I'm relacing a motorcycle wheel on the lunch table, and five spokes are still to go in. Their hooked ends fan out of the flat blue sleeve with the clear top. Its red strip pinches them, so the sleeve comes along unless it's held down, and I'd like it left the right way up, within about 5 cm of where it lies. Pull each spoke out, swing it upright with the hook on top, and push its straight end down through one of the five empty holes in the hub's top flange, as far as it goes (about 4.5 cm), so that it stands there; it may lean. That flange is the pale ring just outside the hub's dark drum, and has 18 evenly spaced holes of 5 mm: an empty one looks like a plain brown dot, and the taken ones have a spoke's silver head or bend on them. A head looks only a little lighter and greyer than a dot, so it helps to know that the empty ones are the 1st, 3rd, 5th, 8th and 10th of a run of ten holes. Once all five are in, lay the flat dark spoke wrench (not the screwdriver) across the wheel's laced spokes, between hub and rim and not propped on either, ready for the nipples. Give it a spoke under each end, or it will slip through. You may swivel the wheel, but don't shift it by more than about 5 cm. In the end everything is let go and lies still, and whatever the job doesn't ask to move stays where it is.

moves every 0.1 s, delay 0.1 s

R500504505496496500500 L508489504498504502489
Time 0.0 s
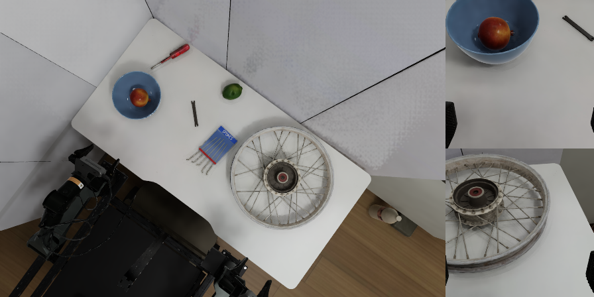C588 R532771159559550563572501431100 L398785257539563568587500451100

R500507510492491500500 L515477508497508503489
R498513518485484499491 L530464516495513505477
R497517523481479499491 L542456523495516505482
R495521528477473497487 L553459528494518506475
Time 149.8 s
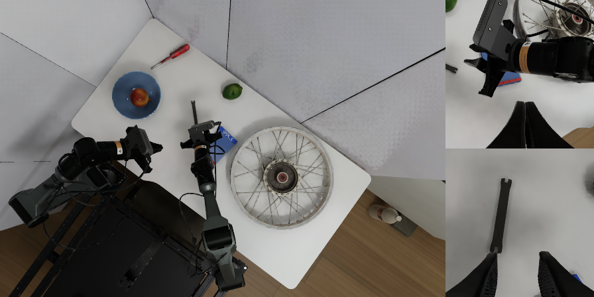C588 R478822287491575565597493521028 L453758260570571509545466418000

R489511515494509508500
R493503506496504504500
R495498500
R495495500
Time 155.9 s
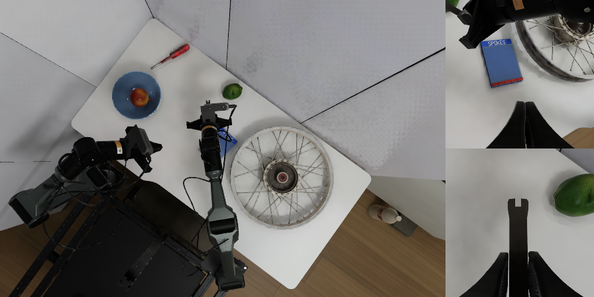C588 R494801294495581558600503505013 L453758260569571509546466418000

R566455465497509502490
R564455461498508502490
R563459458498508503490
R562463456498507503490
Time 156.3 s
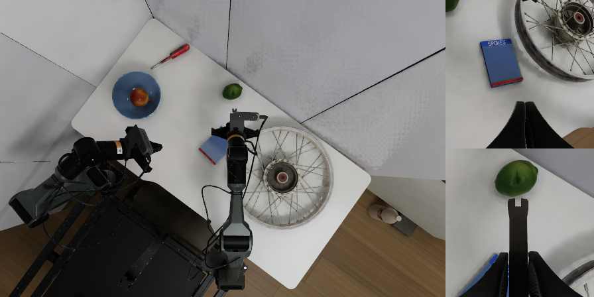C588 R517788282499583556600505494013 L453758260569571509546466418000

R564470455498507504490
R567476455498507504490
R569482456499507504490
R570487458499506503490
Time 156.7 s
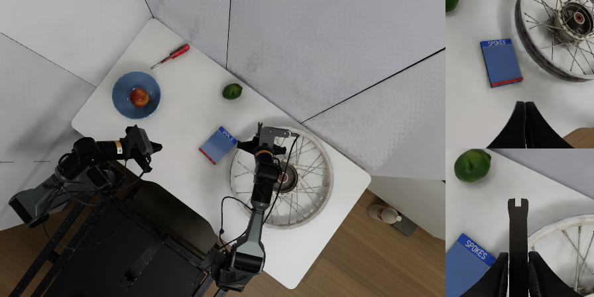C588 R540781268501584553598509484013 L453758260569571509546466418000

R570492460501505503490
R570495462502504503490
R569497462503504503490
R568497461504504502490
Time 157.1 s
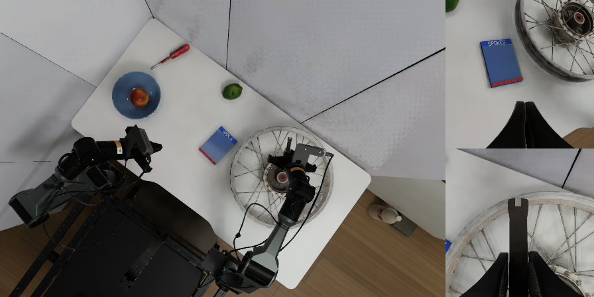C588 R566780255502584554596513477013 L453758260569571509546466418000

R566500459505504502490
R564505458506504501490
R552518466506502501490
R541528474506500501490
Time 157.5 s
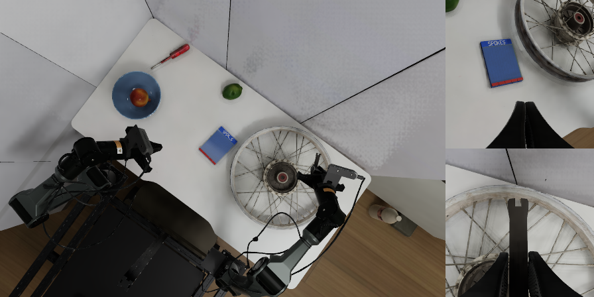C588 R588782240504581559594516471013 L453758260569571509546466418000

R527538487506500501490
R518543495505499500490
R510546500504500500490
R505547501
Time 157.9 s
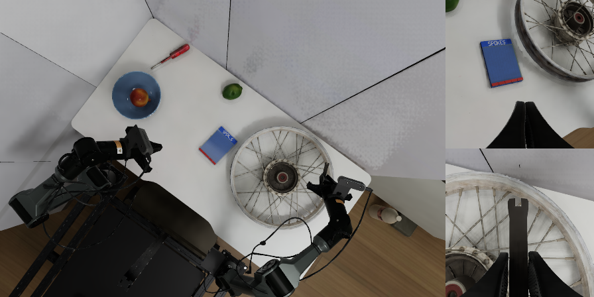C588 R595796236502578563594519473013 L453758260569571509546466418000

R502547500501501499490
R501547497
R500542495499502498490
R499537494499502498490
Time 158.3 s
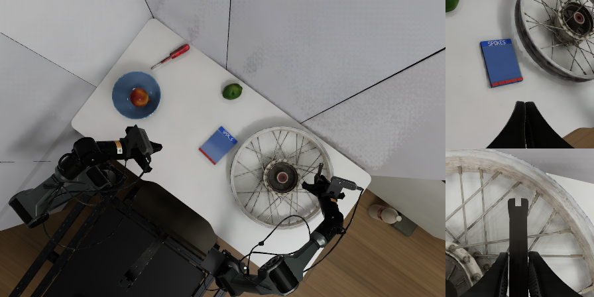C588 R595813235503578562594518472013 L453758260569571509546466418000

R500522496
R500509499
hold
R500498502
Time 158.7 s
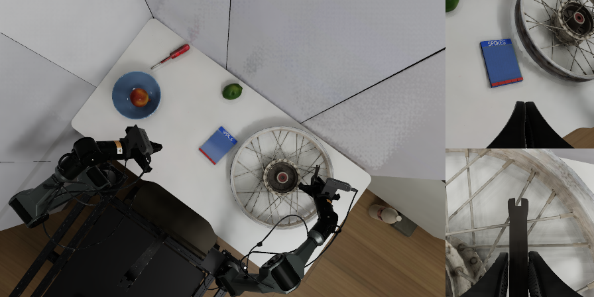C588 R594818234505579562594517471013 L453758260569571509546466418000

R500498502
R500499501
R500499501
hold
hold
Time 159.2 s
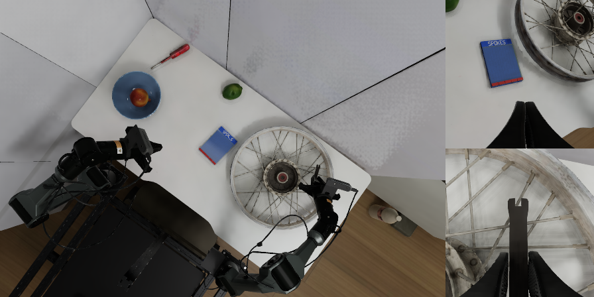C588 R594818234505578562594517471013 L453758260569571509546466418000

hold
R500508501
R500517502
R500522501500500499490
R499524500
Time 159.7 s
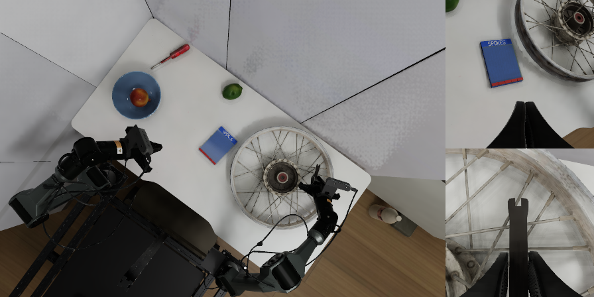C588 R595822234506578562594517471013 L453758260569571509546466418000

R499518500
R499513500
R499508500
R499505500
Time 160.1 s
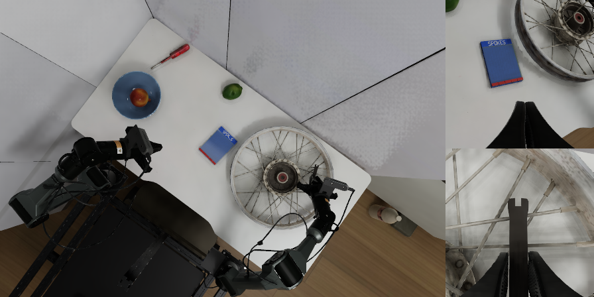C588 R595826234506578562594516470013 L453758260569571509546466418000

R499503500499500500515
R499502500499500500515
R498502500499500500512
R498502500
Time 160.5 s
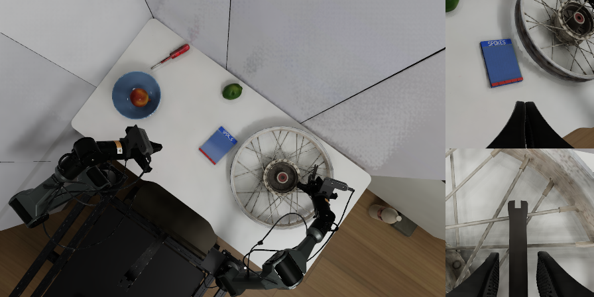C588 R595826234507578562594515470027 L453758260569571509546466418000

R498502500
R497502500
R498502500
hold
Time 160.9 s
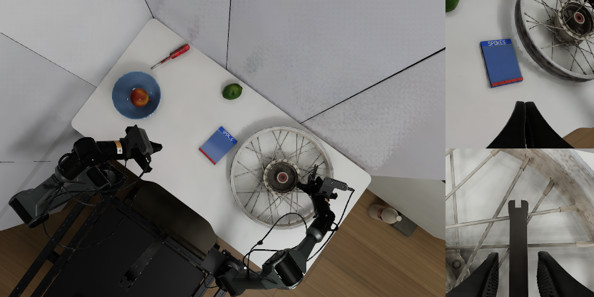C588 R595827234507578562594515470027 L453758260569571509546466418000

hold
hold
R499487495
R499473490
R500457482
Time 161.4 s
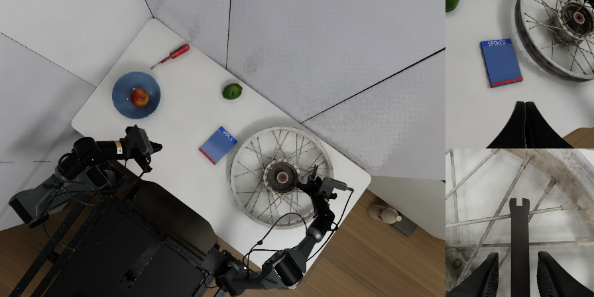C588 R594825233507579561594515470027 L453758260569571509546466418000

R502446476
R506443465
R509443458
R509449462
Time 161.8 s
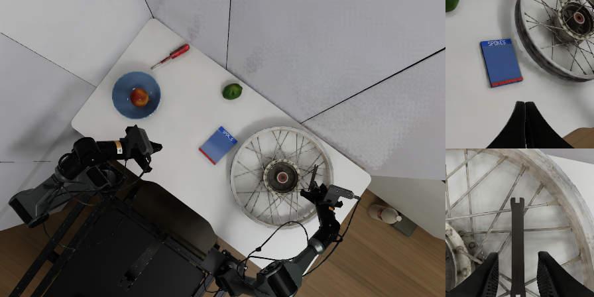C588 R596809224507579561594516470027 L453758260569571509546466418000

R508455468
R505469482
R502481491
R502488497
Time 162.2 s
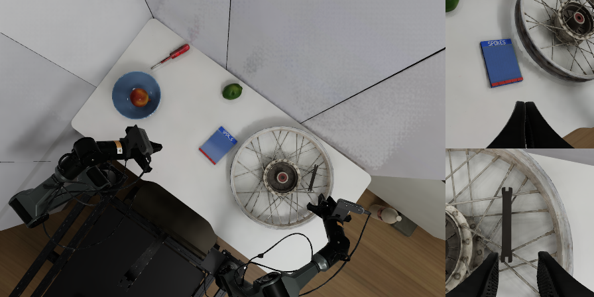C588 R598800216506579561594516469027 L453758260569571509546466418000

R502490499
R502490500
R502490500
R502491499
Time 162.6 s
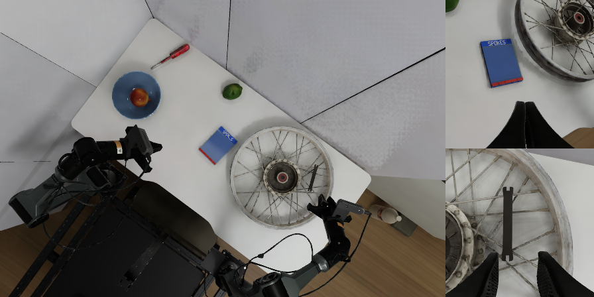C588 R598799216506579561594516470027 L453758260569571509546466418000

R501494499
R501497499
hold
hold
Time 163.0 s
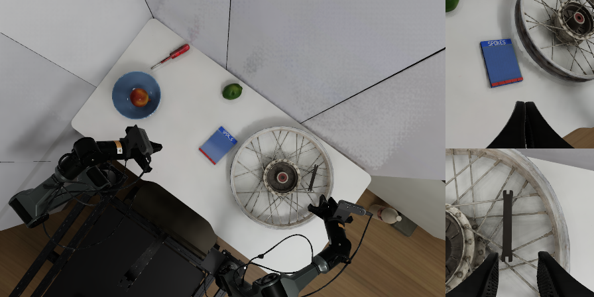C588 R598798216507578562594515470027 L453758260569571509546466418000

hold
hold
hold
hold
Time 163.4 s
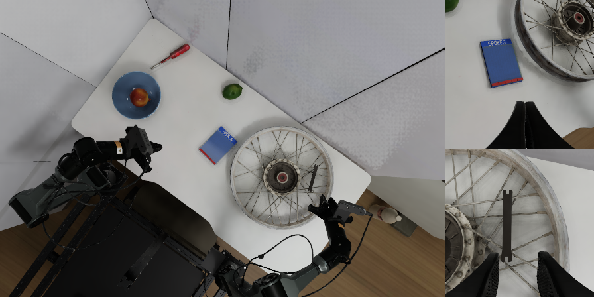C588 R598798216507578562594515470027 L453758260569571509546466418000

hold
hold
hold
hold
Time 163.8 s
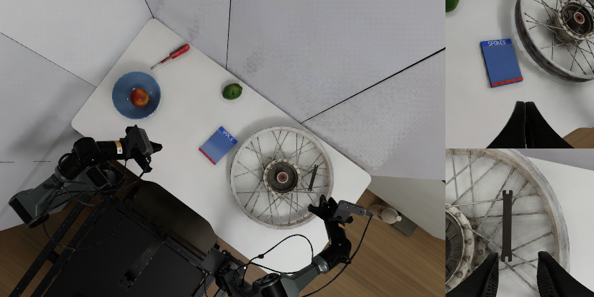C588 R598798216507578562594515470027 L453758260569571509546466418000

hold
hold
hold
hold
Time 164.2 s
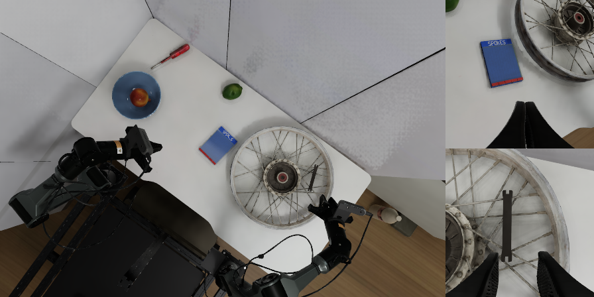C588 R598798216507578562594515470027 L453758260569571509546466418000

done
